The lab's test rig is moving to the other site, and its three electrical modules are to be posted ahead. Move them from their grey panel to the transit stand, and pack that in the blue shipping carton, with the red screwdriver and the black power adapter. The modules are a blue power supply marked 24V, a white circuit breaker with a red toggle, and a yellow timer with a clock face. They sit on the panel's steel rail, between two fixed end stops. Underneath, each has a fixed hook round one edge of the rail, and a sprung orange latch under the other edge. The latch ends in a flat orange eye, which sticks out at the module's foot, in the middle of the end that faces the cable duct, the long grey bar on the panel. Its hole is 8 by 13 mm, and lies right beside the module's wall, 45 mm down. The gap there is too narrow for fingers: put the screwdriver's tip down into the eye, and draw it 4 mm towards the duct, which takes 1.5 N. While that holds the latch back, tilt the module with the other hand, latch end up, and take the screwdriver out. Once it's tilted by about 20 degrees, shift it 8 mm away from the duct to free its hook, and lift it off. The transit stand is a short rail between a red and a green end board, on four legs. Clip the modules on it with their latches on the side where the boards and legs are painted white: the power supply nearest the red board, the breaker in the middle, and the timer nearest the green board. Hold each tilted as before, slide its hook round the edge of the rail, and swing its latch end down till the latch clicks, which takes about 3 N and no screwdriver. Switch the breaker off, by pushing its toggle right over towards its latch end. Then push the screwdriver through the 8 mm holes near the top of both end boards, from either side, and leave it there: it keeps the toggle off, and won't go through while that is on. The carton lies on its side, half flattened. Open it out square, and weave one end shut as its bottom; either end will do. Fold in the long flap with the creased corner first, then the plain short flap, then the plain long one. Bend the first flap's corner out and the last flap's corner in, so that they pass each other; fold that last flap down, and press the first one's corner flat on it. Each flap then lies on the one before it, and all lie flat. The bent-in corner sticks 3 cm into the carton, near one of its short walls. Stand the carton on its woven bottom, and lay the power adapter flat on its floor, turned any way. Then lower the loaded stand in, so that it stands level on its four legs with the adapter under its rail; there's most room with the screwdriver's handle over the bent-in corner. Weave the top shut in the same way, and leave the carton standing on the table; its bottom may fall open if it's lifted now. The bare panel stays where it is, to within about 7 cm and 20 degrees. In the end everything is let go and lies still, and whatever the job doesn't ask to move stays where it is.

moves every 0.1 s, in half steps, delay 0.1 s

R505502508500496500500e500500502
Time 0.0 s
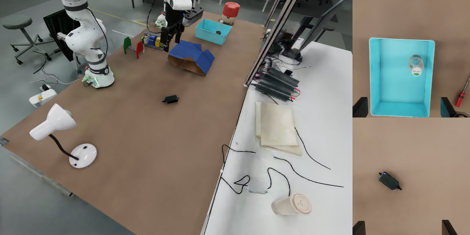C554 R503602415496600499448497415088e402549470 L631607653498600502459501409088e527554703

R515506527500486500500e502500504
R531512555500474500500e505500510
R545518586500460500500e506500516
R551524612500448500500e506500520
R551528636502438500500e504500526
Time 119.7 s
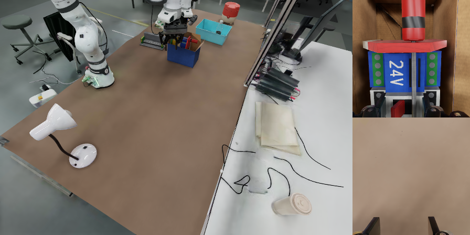C554 R502636470500600500403500475060e384546475 L522672565499600496460496408045e505557677

L500568500
L500552500
L500536502
L500522502
L500522504
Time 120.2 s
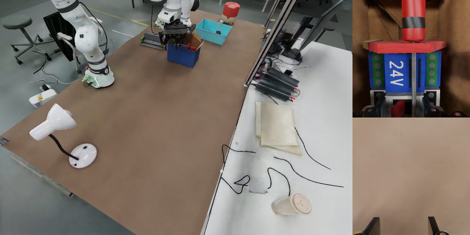C554 R502636470500600500403500475060e384546475 L522686565499600496460495408045e506561670

L500526502
L500526502
L500514502
L498504502
L498498502
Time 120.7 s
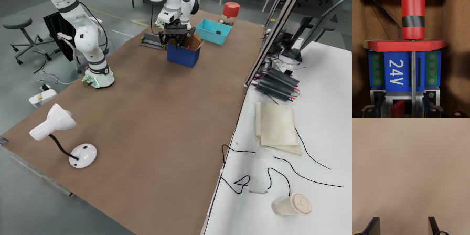C554 R502636470500600500403500475060e384546475 L522691565499600496460495408045e506563668

hold
hold
hold
hold
hold
hold
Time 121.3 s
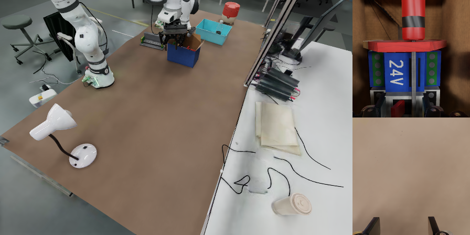C554 R502636470500600500403500475060e384546475 L522691565499600495460495408045e506563669

hold
L500500502500500500514
L500500502500500500511
L500500500500500500511
L498502502502500500506
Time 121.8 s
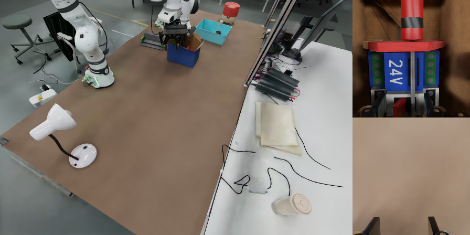C554 R502636470500600500403500475060e384546475 L522689565499600494460495408056e506562669

L498498504
L500486502
L500456504
L501438506
L499412506502500502484
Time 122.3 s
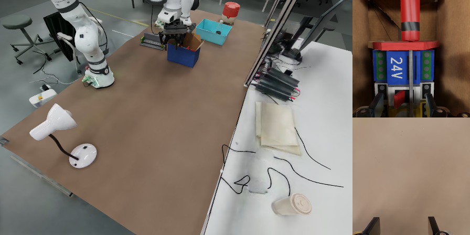C554 R502636470500600500403500475060e384546475 L522681565500600495460495408056e505560673

L499400506502500502484
L505398512504500500486
L512404519506502499500
L521428528508502499460
L525444532508502499460
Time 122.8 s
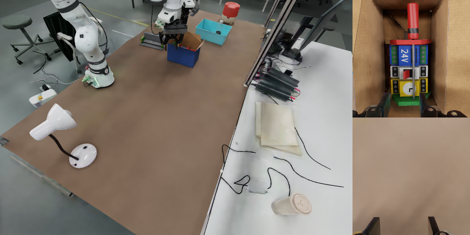C554 R502636470500600500403500475060e384546475 L524653567499600496460496408038e503554683

L518472524506500499462
L511486515504500500473
L505502506504500500483
L504508502504500500493
L502510500
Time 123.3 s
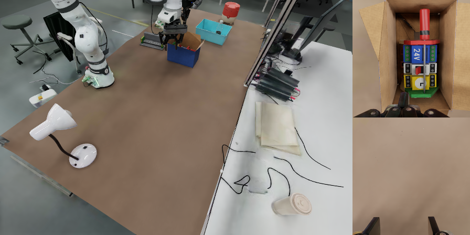C554 R502636470500600500403500475060e384546475 L527645572499600499460499408000e503552687

L502512500
L502510500
L502510500
L502510500
L502510500
L502510500
L502508500
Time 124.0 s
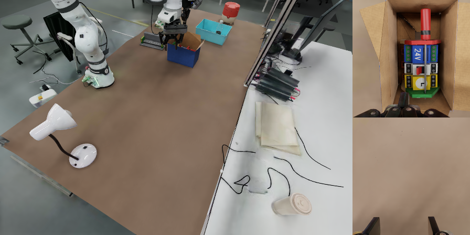C554 R502636470500600500403500475060e384546475 L527646572499600500460500408000e503552687

L502504500
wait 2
L503508512
L508514521
L517528547
L524538566
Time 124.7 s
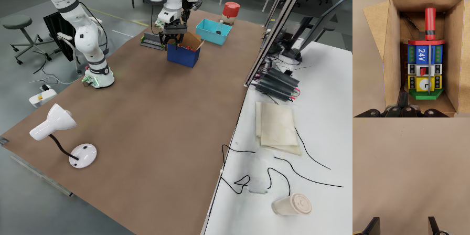C554 R502636470500600500403500475060e384546475 L528648575500600501460501408000e503552688

L525552572
L520558560
L506564525
L498564500
L487538469
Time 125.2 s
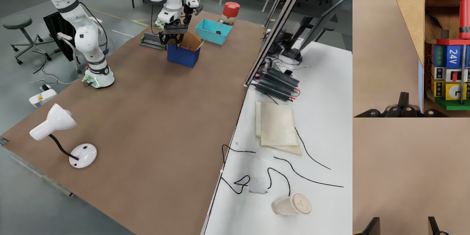C554 R502636470500600500403500475060e384546475 L532664587500600500460500408000e503550693

L479512454
L477500448
L477512452
L482532460
L484540463
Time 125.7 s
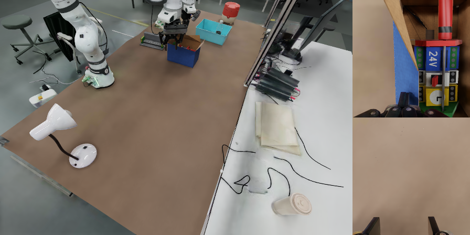C554 R502636470500600500403500475060e384546475 L527668576500600501460500408000e504554684

L490538475
L492534485
L489508495
L484486500
L469454507
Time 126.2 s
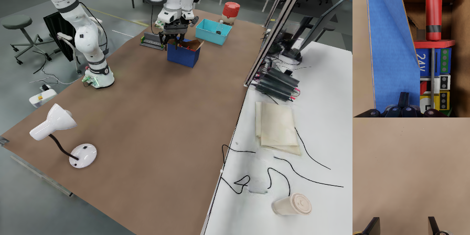C554 R502636470500600500403500475060e384546475 L525673572500600500460500408000e504556679

L459434512
L447426515
L443432518
L429462519
L416484520
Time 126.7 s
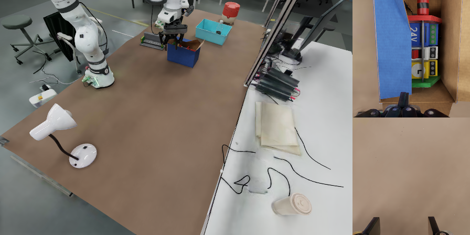C554 R502636470500600500403500475060e384546475 L511656575499600500460500408000e500552687

L419516518
L433526515
L476544506
L504554498
L535536485
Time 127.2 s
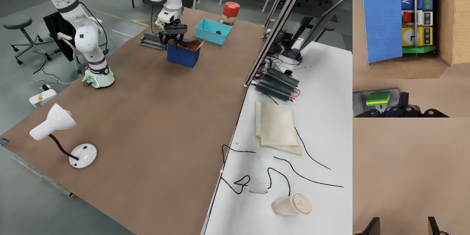C554 R502636470500600500403500475060e384546475 L498663578500600500460500408000e497551689

L546510477
L550498477
L546512481
L536532482
L531534485
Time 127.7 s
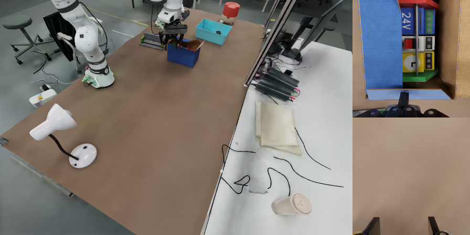C554 R502636470500600500403500475060e384546475 L509667573500600500460500408000e500553683

L521532490
L515532492
L506518495
L502508498
hold
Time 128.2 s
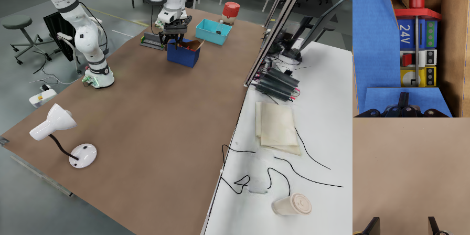C554 R502636470500600500403500475060e384546475 L513673571500600500460500408000e501556679

hold
hold
L499492492
L500482480
L500462454
L500452434
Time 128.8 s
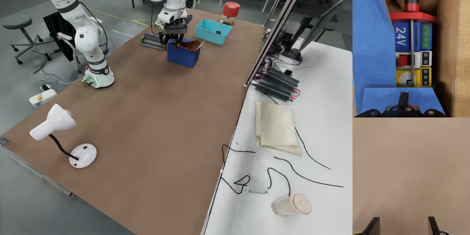C554 R502636470500600500403500475060e384546475 L513670568500600500460500408000e501557677

L499460412
L501476403
L500494396
L502496393
L503502401
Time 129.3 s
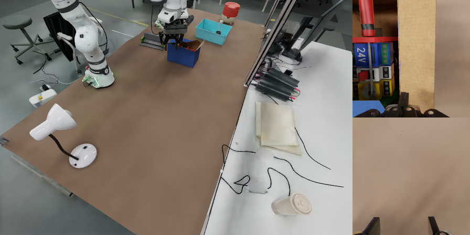C554 R502636470500600500403500475060e384546475 L513663542500600500460499408000e502570660

L501510411
L502536454
L503554492
L513528529
L520488542
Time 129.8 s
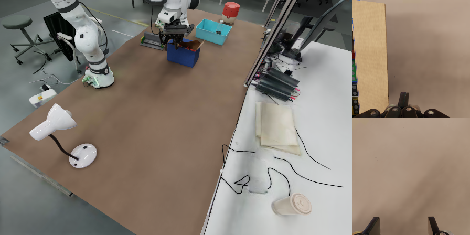C554 R502636470500600500403500475060e384546475 L514672532500600501460500408000e503581650

L523464552
L523474552
L521492548
L521494552
L521502554
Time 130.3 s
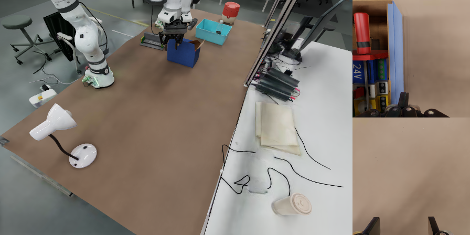C554 R502636470500600500403500475060e384546475 L521665545500600501460500408000e503570660

L521512554
L518528544
L516536539
L508538525
L506536518
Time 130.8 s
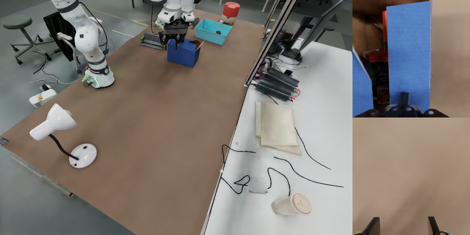C554 R502636470500600500403500475060e384546475 L525671555500600500460500408000e504564666

L509510505
L516490498
L537464490
L551452487
L565474490
